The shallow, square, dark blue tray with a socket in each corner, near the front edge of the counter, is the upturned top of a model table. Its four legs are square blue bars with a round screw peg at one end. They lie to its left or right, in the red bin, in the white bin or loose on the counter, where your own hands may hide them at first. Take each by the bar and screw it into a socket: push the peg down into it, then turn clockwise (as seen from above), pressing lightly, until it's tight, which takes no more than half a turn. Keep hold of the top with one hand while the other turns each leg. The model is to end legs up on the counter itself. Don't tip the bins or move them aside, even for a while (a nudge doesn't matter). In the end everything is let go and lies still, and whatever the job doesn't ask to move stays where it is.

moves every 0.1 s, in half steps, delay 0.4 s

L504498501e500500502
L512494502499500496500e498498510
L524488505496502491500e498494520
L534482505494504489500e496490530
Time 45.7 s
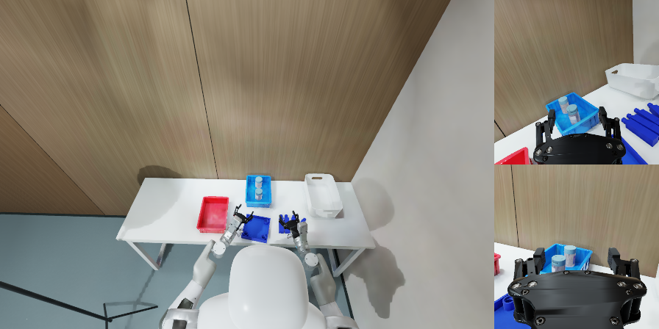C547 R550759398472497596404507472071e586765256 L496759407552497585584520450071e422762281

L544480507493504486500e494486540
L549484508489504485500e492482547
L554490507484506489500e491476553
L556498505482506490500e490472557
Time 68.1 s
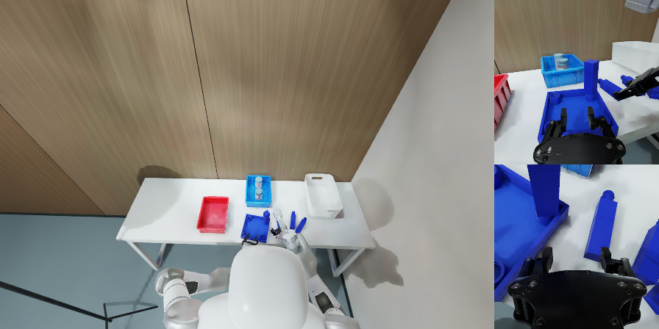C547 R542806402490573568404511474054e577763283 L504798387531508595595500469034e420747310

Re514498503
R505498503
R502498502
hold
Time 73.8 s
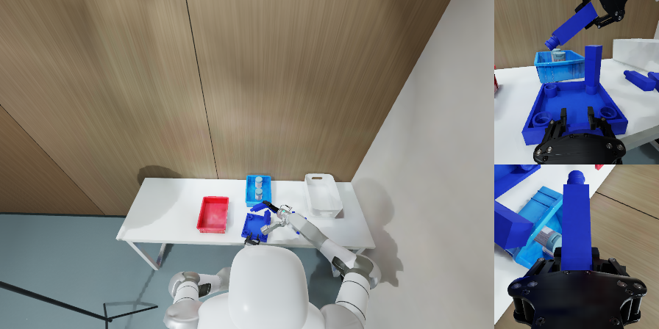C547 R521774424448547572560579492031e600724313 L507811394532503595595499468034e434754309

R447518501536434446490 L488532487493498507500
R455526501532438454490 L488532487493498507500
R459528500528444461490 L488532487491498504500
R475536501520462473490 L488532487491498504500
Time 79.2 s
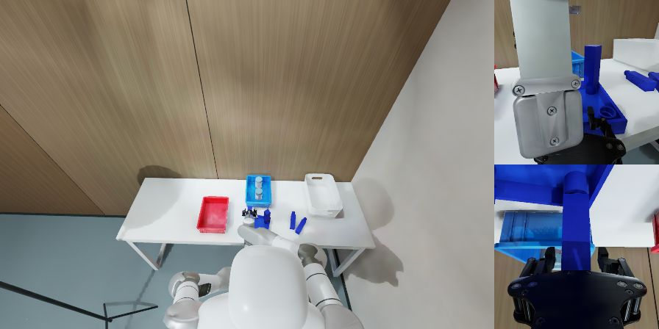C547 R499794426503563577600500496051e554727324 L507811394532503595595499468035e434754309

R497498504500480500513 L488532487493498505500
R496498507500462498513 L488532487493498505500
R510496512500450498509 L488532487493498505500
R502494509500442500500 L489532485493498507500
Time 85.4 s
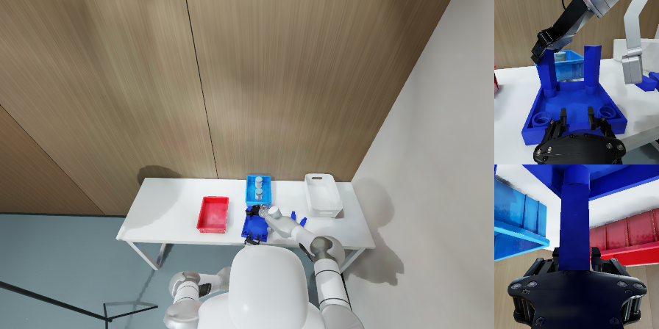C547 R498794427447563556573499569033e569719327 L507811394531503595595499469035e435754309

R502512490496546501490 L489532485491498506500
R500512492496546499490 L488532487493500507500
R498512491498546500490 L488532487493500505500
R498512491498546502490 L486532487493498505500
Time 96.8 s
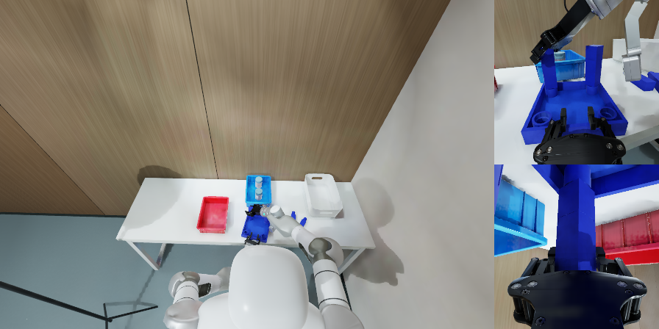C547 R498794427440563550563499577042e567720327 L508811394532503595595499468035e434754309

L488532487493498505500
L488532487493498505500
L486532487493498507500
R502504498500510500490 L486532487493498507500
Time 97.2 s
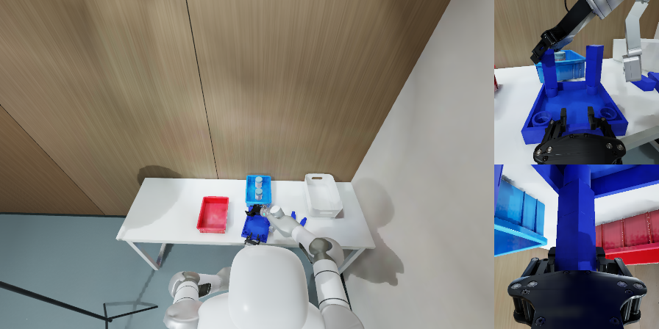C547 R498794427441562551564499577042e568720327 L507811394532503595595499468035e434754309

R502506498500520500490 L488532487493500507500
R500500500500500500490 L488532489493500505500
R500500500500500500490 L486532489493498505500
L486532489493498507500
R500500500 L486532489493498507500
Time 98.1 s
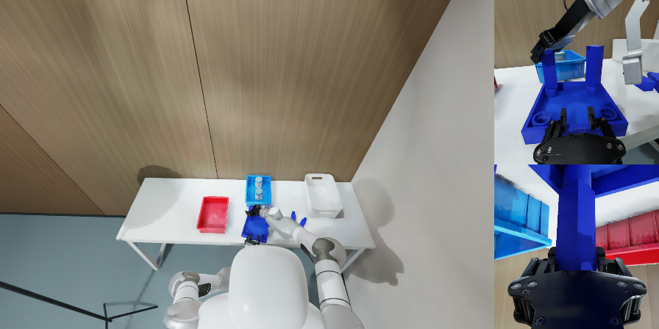C547 R498794427445563555570498572042e570720327 L508811394532503595595499468035e434754309

R500500500500500500522 L486532487493498507500
R500498500500500500506 L486532489493498505500
L486532489493498505500
L486532487493498505500
L486532487493498507500
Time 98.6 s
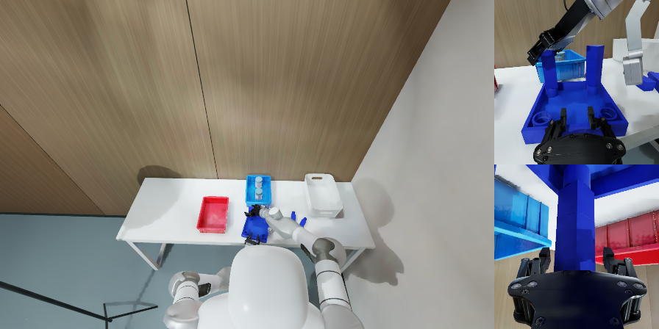C547 R498794427445563555570498572062e570720327 L508811394532503595595499468035e434754309

R515474489501502504500 L486532489493498507500
R529452477500504508500 L486532489493498505500
R554422464492516529500 L486532487493498505500
R563404454486528548500 L486532487493498507500
R574410458479538563500 L486532489493498507500
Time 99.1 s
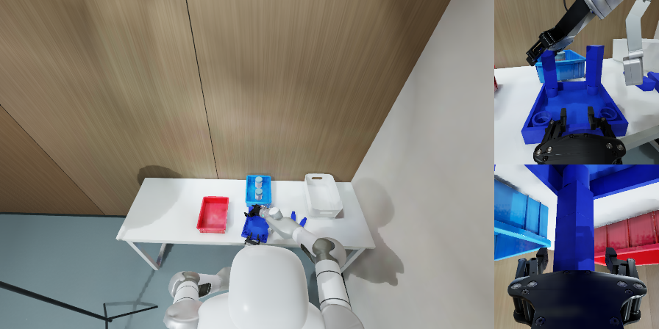C547 R498794426445562555570499572065e573720326 L508811394532503595595499468035e434754309

R570426459473540574500 L486532489493498507500
R572454466464542576500 L486532487493498505500
R574474470460542575500 L486532487493498505500
R568494475456540573500 L486532489493498505500
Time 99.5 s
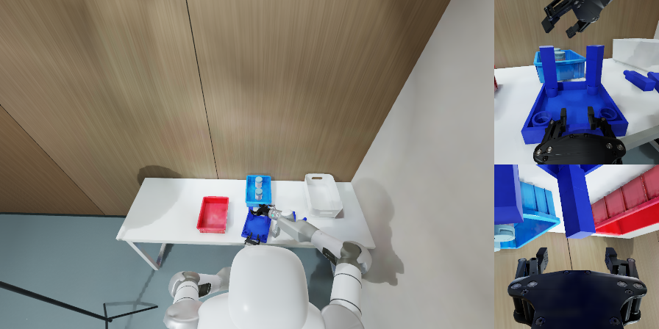C547 R510778420439552560577522559065e594717319 L508811394532503595595499468035e434754309

R570510478453540570500 L486532489493498507500
R567522483449540569500 L486532487493498507500
R564530485447540567500 L486532487493498507500
R562538486448542565492 L486532489493498505500
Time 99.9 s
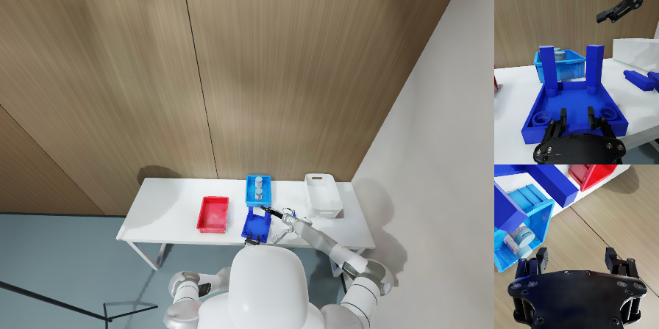C547 R524768414435534568563574523065e610724305 L508811394532503595595499468035e434754309

R562544488446542564492 L486532489493498505500
R557552491446544562491 L486532487493498505500
R556552495445548558495 L486532487493498507500
R548554496444552556494 L486532489493498507500
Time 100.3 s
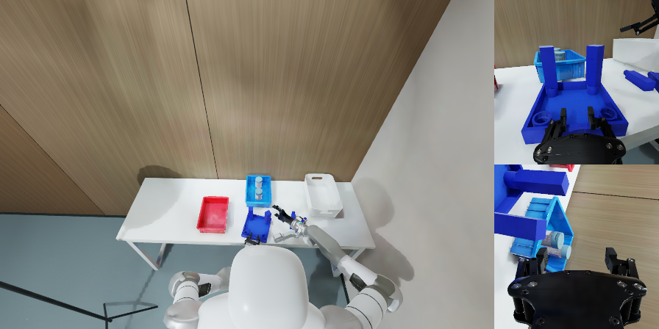C547 R537772411441529575517596477064e615730295 L508811394532503595595499468035e434754309

R545550499446554552500e482540478 L486532489493498507500
R536550501448560546493e469546490 L486532487493498505500
R534550505446564544495 L486532487493498505500
R527542510448568534500 L486532489493498507500
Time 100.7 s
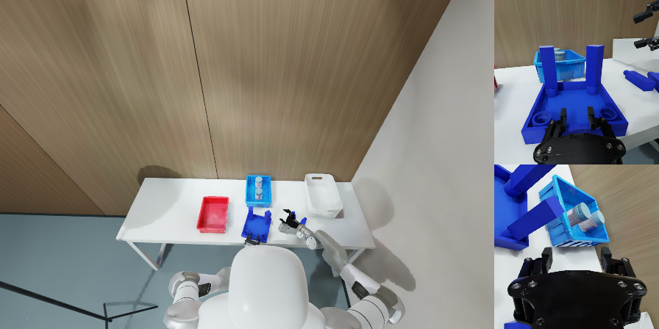C547 R550782410454536581462574445054e615735288 L508811394532503595595499468035e434754309

R530538514448574526500 L486532489493498507500
R519530518450576516500 L486532487493498505500
R518526522452578506500 L486532487493498505500
R506524522459570500500 L486532489493498507500
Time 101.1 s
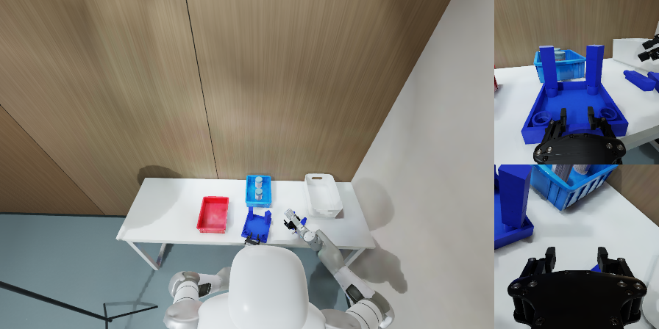C547 R559793410476557578419533452048e608743288 L508811394532503595595499468035e434754309

R501526516464562495500 L486532489493498507500
R498532512475544495500 L486532487493498505500
R492534509484528497500e450448555 L486532487493498505500
R504522503493514496500e488468530 L486532489493498507500
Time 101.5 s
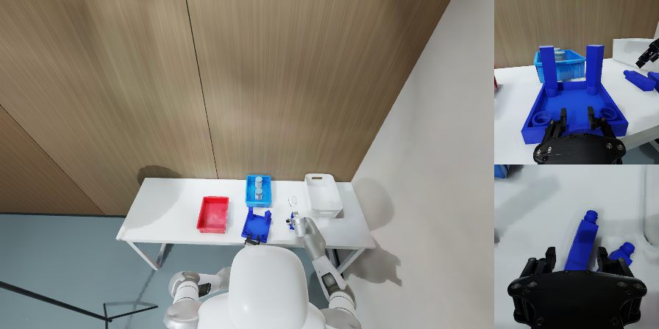C547 R567801413512581557402517496047e585751300 L508811394532503595595499468035e434754309

R505502503497504495500 L486532489493498507500
L486532487493498505500
L486532487493498505500
L486532489493498507500
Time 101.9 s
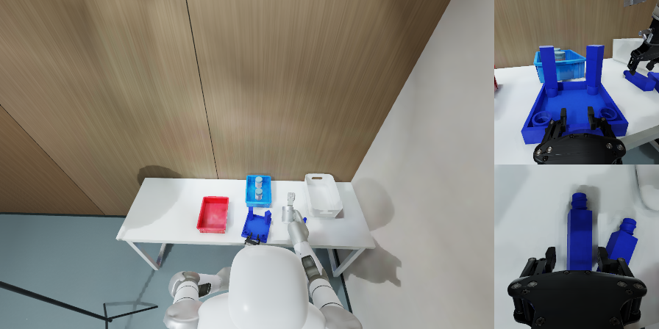C547 R567807415528588538405521521047e565745313 L508811394532503595595499468035e434754309

L486532489493498507500
L486532487493498505500
L486532487493498505500
L486532489493498507500
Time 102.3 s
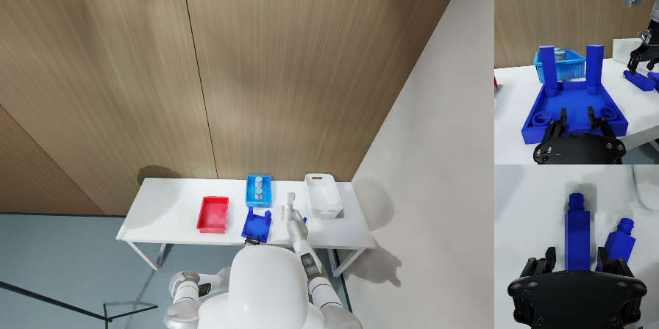C547 R567807415529588537405522522047e565744314 L508811394532503595595499468035e434754309

L486532489493498507500
R506514499 L486532487493498505500
R512530500 L486532487493498505500
R515532499 L486532489493498507500
R512524500 L486532489493498507500
R508520502 L486532487493498505500
R506520501e515490507 L486532487493498505500
R506520501e515488507 L486532489493498507500
R516518503 L486532489493498507500
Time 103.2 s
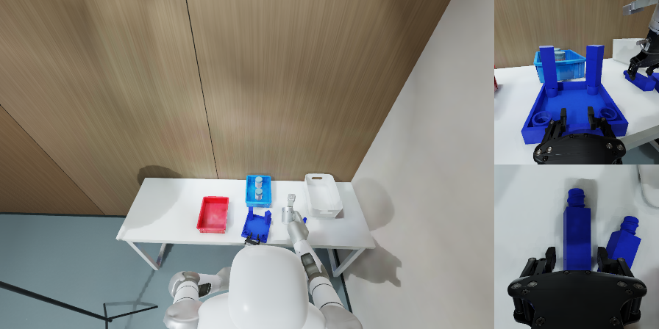C547 R568812415529588537405522522047e565743314 L508811394532503595595499468035e434754309

R506512501500500500495 L486532487493498505500
R502504498500500500495 L486532487493498505500
L486532489493498507500
L486532489493498507500
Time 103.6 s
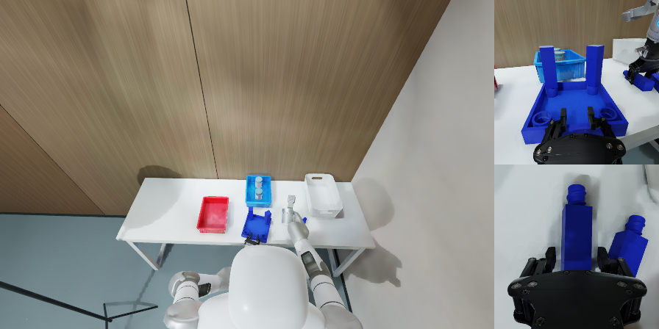C547 R569816416529588537405522522047e567741316 L508811394532503595595499468035e434754309

L486532487493498505500
L486532487493498505500
R502502498500500500460 L486532489493498507500
R502500500500500500460 L486532489493498507500
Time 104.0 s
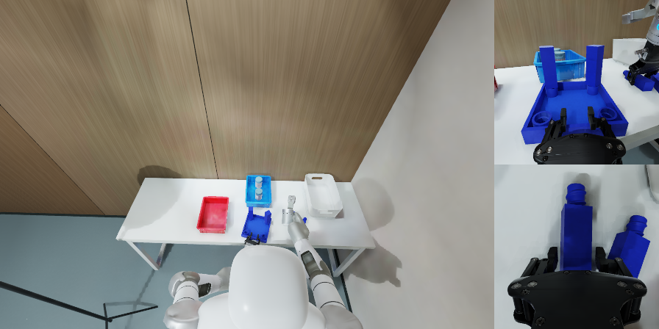C547 R570817416529588537405522522043e567741316 L508811394532503595595499468035e434754309

R500500500500500500465 L486532487493498507500
R500500500500500500465 L486532487493498505500
R500500500500500500466 L486532487493498505500
L486532489493498505500
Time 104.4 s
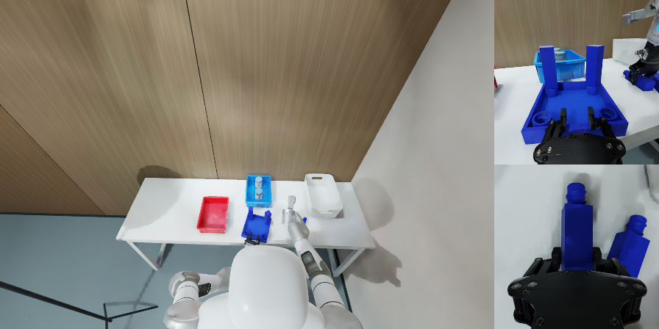C547 R570817416529588537405522522035e567741316 L508811394532503595595499468035e434754309

L486532489493498507500
L486532487493498507500
L486532487493498507500
L486532489493498505500
L486532489493498505500
L486532487493498505500
L486532487493498507500
L486532489493498507500
R495476497500492502490 L486532489493498507500
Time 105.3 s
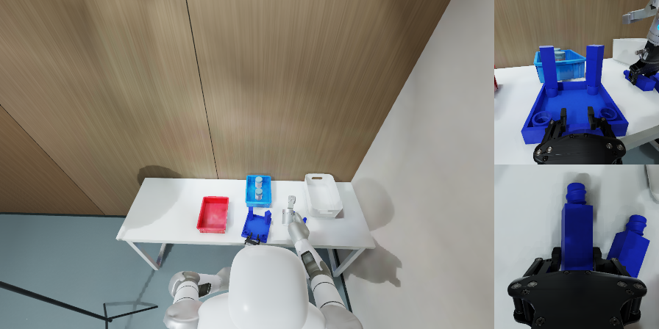C547 R570817416529588537405522522035e567742316 L508811394532503595595499468035e434754309

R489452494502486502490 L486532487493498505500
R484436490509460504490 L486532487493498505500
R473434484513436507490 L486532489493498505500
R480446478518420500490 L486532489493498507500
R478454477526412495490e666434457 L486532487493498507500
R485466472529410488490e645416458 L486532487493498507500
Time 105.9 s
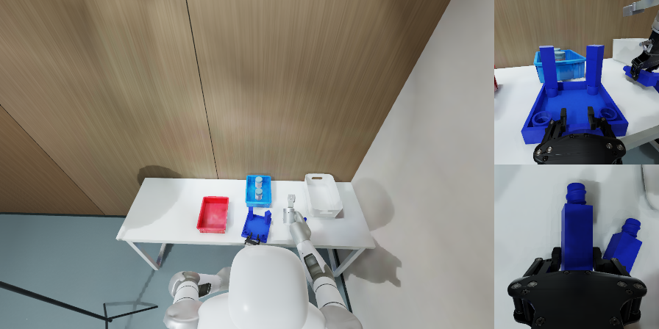C547 R568811415524588540403520513035e573743313 L508811394532503595595499468035e434754309

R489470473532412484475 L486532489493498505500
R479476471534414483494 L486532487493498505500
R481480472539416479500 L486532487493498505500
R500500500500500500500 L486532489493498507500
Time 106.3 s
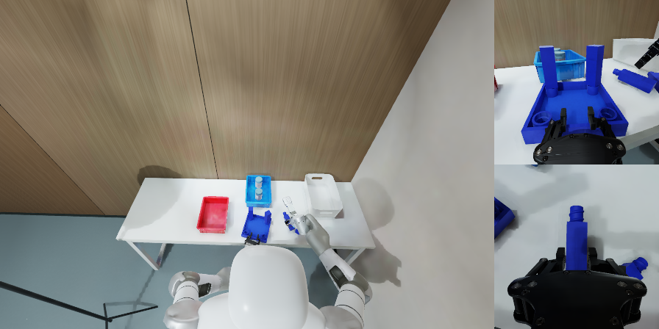C547 R561800412493580559411521460016e600739303 L508811394532503595595499468035e434754309

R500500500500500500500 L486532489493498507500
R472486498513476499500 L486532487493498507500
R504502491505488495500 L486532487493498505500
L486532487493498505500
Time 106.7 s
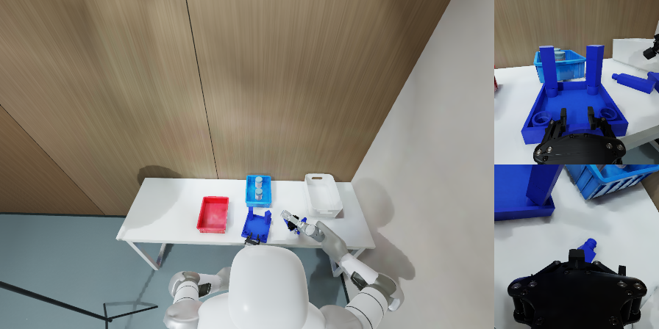C547 R559796408469569565443541429000e615728296 L508811394532503595595499468035e434754309

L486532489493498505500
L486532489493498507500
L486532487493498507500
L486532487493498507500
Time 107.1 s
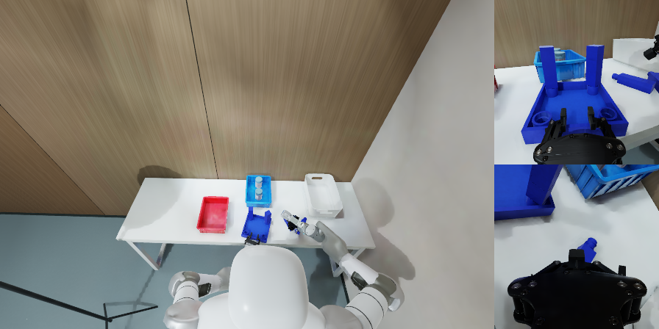C547 R557795407466567565447543427000e615727296 L508811394532503595595499468035e434754309

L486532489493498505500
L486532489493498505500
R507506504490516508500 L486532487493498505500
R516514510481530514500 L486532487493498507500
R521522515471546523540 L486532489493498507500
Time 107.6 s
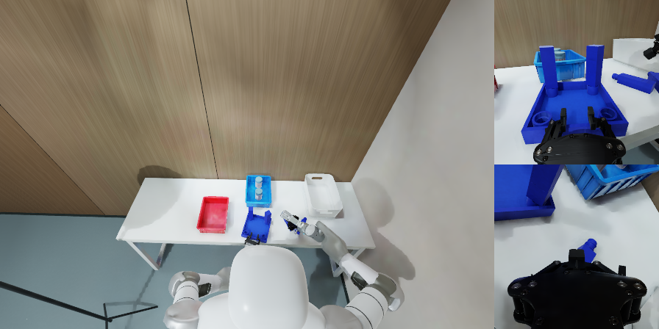C547 R557795408466567566447544427000e615727296 L508811394532503595595499468035e434754309

R527526518463560529540 L486532489493498507500
R521520515465558530540 L486532487493498505500
R514514511470550527528 L486532487493498505500
R507524507480534518515 L486532489493498507500
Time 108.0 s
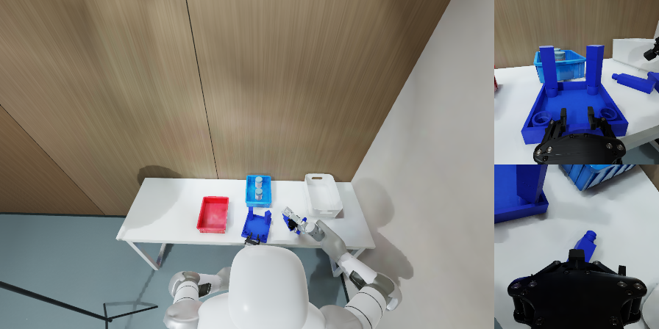C547 R560797409471571564433533433004e613729298 L508811394532503595595499468035e434754309

R501534504487520512507 L486532489493498507500
R498528498493510505500 L486532487493498505500
R498510500 L486532487493498505500
R496502499 L486532489493498507500
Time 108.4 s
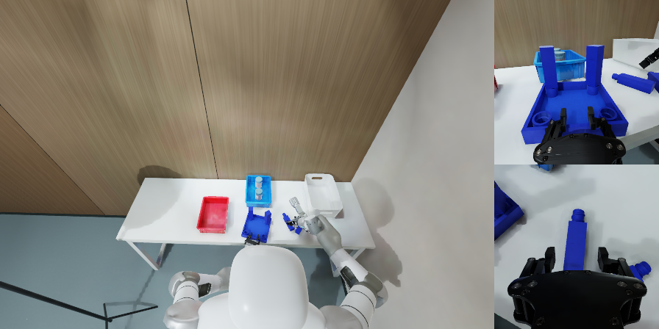C547 R564800411480580556409505459051e607734301 L508811394532503595595499468035e434754309

R496502499 L486532489493498507500
R496502497 L486532487493498505500
R496502497 L486532487493498505500
L486532489493498507500
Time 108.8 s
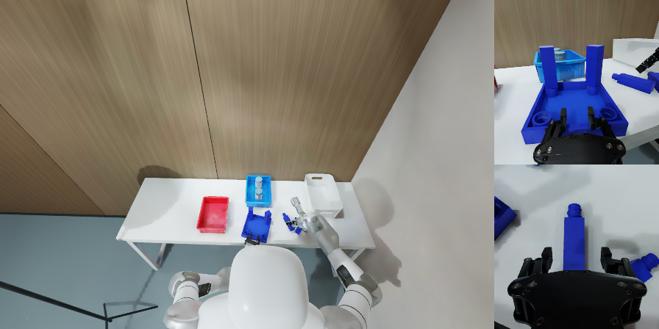C547 R565804412481582554406501465055e604737302 L508811394532503595595499468035e434754309

L486532489493498507500
L486532487493498505500
L486532487493498505500
L486532489493498507500
R499522504 L486532489493498507500
R499546506 L486532487493498505500
R499550504 L486532487493498505500
R499540504 L486532489493498507500
R501530506 L486532489493498507500
R501526504 L486532487493498505500
R501522504 L486532487493498505500
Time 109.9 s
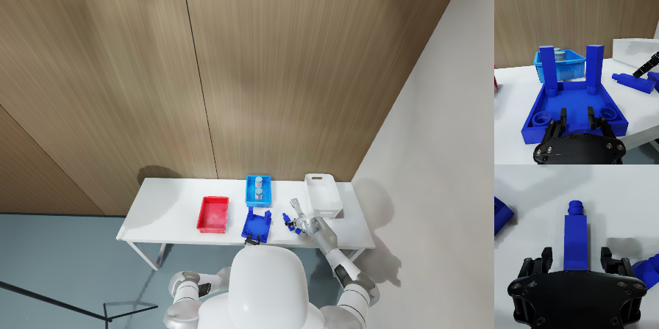C547 R564809413481582554406501466055e602738303 L508811394532503595595499468035e434754309

R499522504 L486532489493498507500
R499514504 L486532489493498507500
R502506502 L486532487493498505500
L486532487493498505500
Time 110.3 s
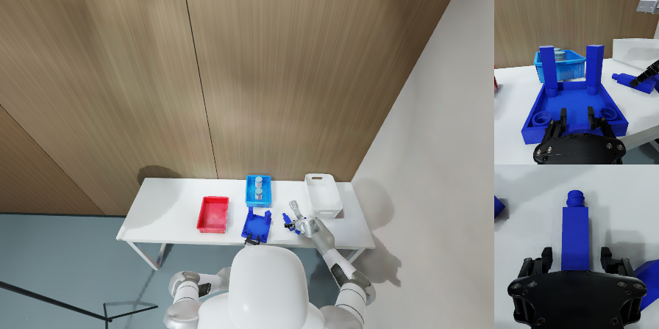C547 R564816413481582554406500466055e599739304 L508811394532503595595499468035e434754309

L486532489493498507500
L486532489493498507500
R502498502500498500460 L486532487493498505500
R500498500500498500460 L486532487493498505500
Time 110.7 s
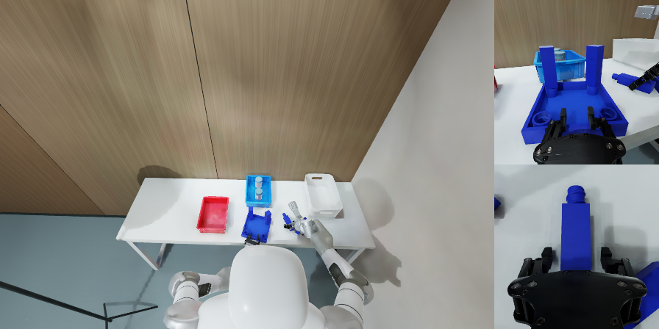C547 R564818414481582554406500466055e597740305 L508811394532503595595499468035e434754309

R502498500500500500460 L486532489493498507500
R502500500500500500470 L486532489493498507500
R502502498500500500470 L486532487493498505500
R502500498500500500470 L486532487493498505500
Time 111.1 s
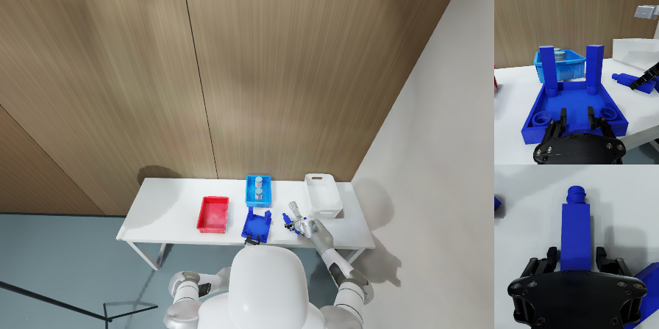C547 R563818414480582554406500465037e597739305 L508811394532503595595499468035e434754309

R500500498 L486532489493498507500
R500500500 L486532489493498507500
L486532487493498505500
L486532487493498505500
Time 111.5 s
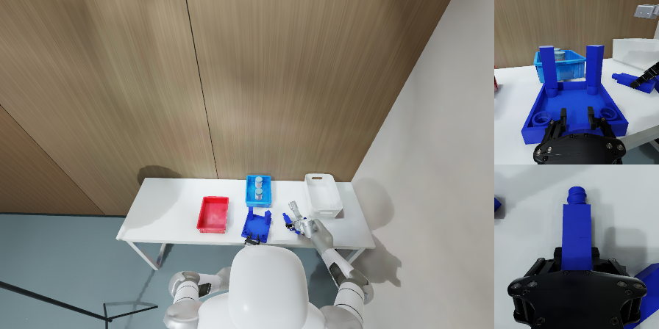C547 R564818414480582554406500465031e598739305 L508811394532503595595499468035e434754309

L486532489493498507500
L486532489493498507500
L486532487493498505500
L486532487493498505500
R498474500504496499490 L486532489493498507500
R494448501507492497490 L486532489493498507500
R478412520525468487490 L486532487493498505500
R459386539541446478490 L486532487493498505500
R444386544551434470490 L486532489493498507500
R442396545556432465490 L486532489493498507500
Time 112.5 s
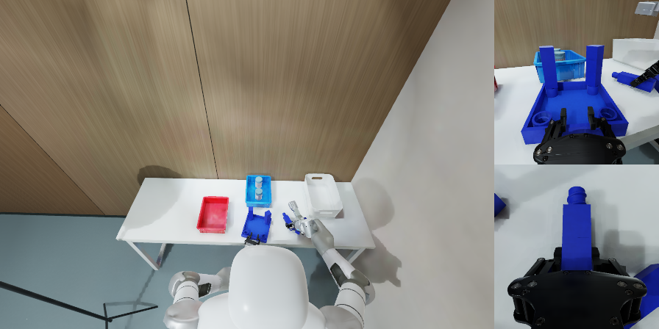C547 R563815413479581554407501463031e599738305 L508811394532503595595499468035e434754309

R436412532555430462490 L486532487493498505500
R440420524556430458490 L486532487493498505500
R441434508554430456490 L486532489493498507500
R443444499552432456490 L486532489493498507500
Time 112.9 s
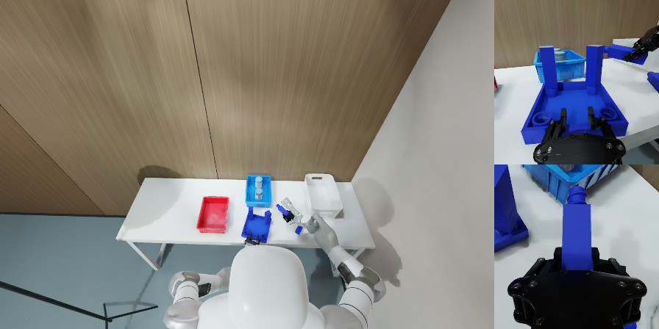C547 R554794421469567567430532436031e606731305 L508811394532503595595499468035e434754309

R443460488550434453490 L486532487493498505500
R442468484551434451490 L486532487493498505500
R433480476551432451490e486484520 L486532489493498507500
R436488475552432454490e481486523 L486532489493498507500
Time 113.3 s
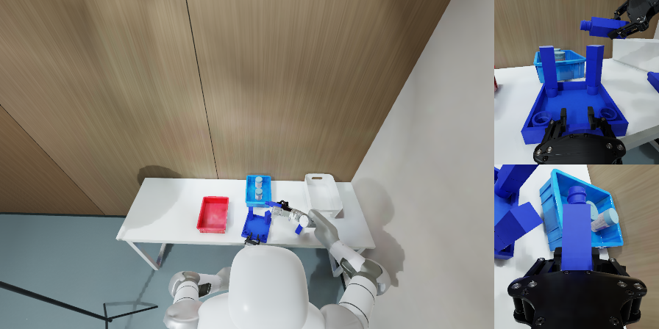C547 R541779424450551570483573434031e607723309 L508811394532503595595499468035e434754309

R435498468552432456490 L486532489493498505500
R435504466552432456490 L486532487493498505500
R434510464552432458490 L486532487493498507500
R432514464553430460490 L486532489493498507500
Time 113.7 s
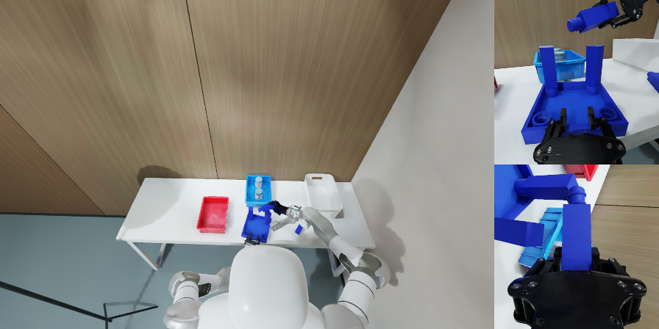C547 R529774420435547559538588472031e605718313 L508811394532503595595499468035e434754309

R432520462554428464490 L486532489493498507500
R432520462556428467490 L486532489493498505500
R435526460557426471490 L486532487493498505500
R433528460556424477490 L486532487493498507500
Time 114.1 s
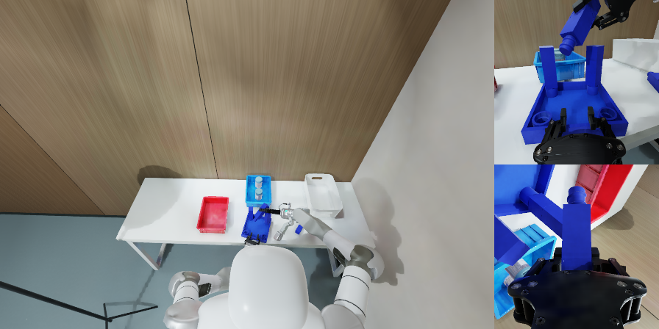C547 R515776413425550542564570532031e599714318 L508811394532503595595499468035e434754309

R442536464549432481490 L486532489493498507500
R448538467544438487490 L486532489493498505500
R464544476530456492490 L486532487493498505500
R475546485519472496490 L486532487493498507500
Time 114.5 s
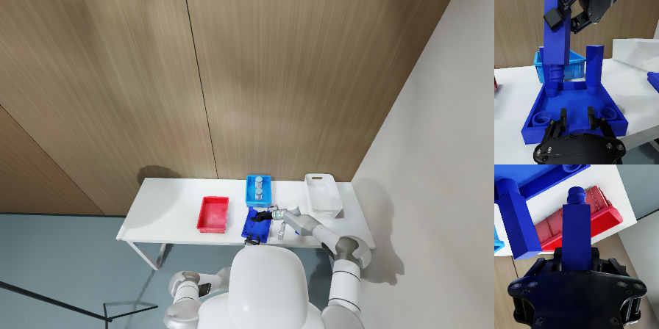C547 R502781404419555522543531585031e588711325 L508811394532503595595499468035e434754309

R489530492509488498490 L486532489493498507500
R495512495 L486532489493498505500
L486532489493498505500
L486532489493498507500
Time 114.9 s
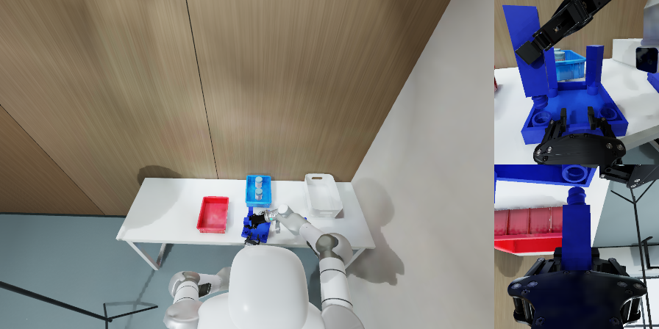C547 R493788399418557506509502600031e574714328 L508811394532503595595499468035e434754309

L486532489493498507500
L486532489493498507500
L486532489493498507500
L486532489493498505500
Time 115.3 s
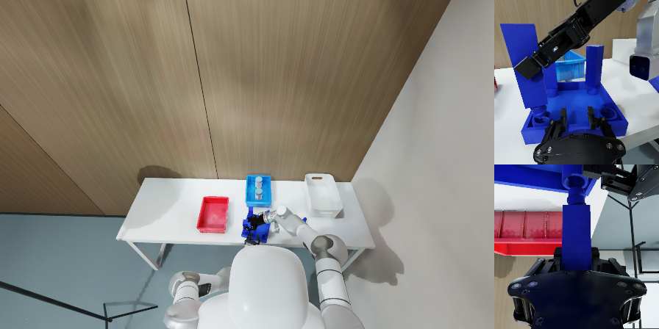C547 R492791398419558504505500600031e571717328 L508811394532503595595499468035e434754309

L486532487493498505500
R505504503 L486532489493498507500
R511508504 L486532489493498507500
R507512504 L486532489493498507500
R500516500 L486532489493498507500
R496518497 L486532489493498507500
R496520497 L486532489493498507500
R494520499 L486532489493498507500
R496524497 L486532489493498505500
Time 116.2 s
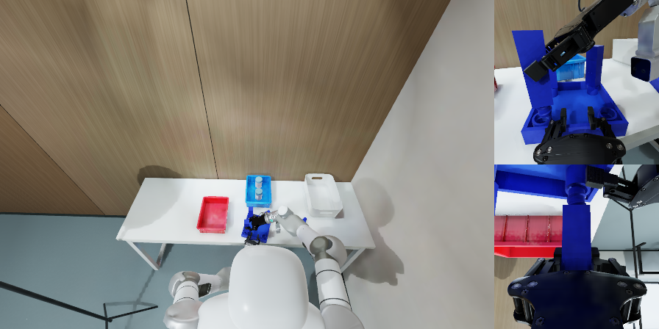C547 R494792399419558505506500600031e569718327 L508811394532503595595499468035e434754309

R502518500 L486532489493498505500
R502516500 L486532489493498507500
R500520500 L486532489493498507500
R502522498 L486532489493498507500
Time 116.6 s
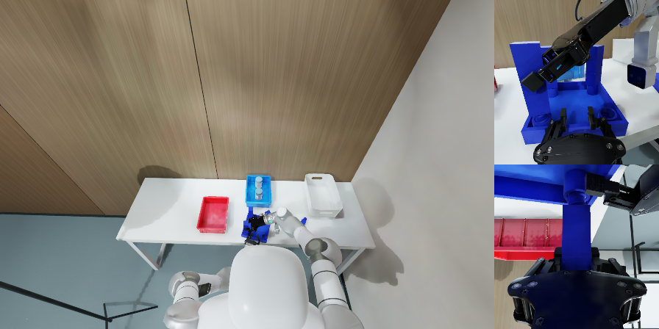C547 R492796398418557504505500600031e566721327 L508811394532503595595499468035e434754309

R502520498 L486532489493498507500
R500500500500500500490 L486532489493498507500
L486532489493498507500
L486532489493498507500
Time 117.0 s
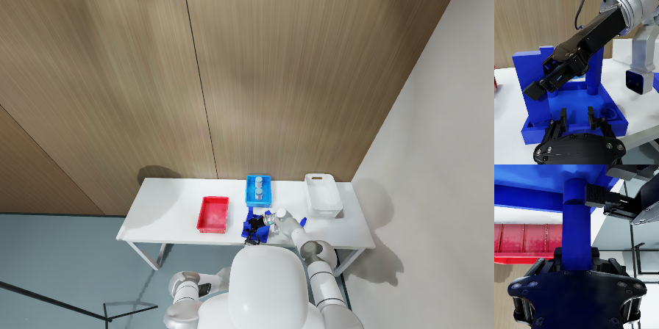C547 R492798398418557504505500600031e562724326 L508811394532503595595499468035e434754309

L486532489493498507500
L486532489493498505500
R500504500500510500490 L486532487493498505500
R502506498500520500490 L486532489493498507500
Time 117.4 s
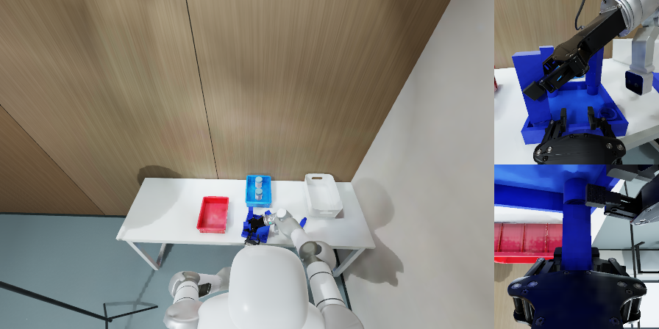C547 R492798398418557504505500600031e562724326 L508811394532503595595499468035e434754309

R503508496500532500490 L488532487493498507500
R505512495500542500490 L488532487493498507500
R506512493500546498490 L488532487493498505500
R506512493498546498490 L488532487493498505500
R506512493496544497490 L488532487493498505500
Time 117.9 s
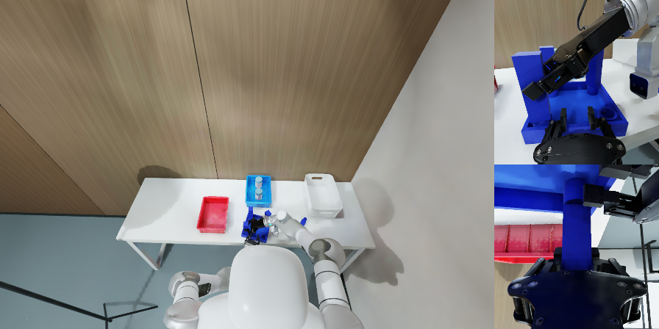C547 R492798399418556512515500599031e571721326 L507811394532503595595499468035e434754309

R506512493496544499490 L489532485493500507500
R507512493498544500490 L489532485493500507500
R507512493498544500490 L488532487493498505500
R505514495496546499490 L488532487493498505500
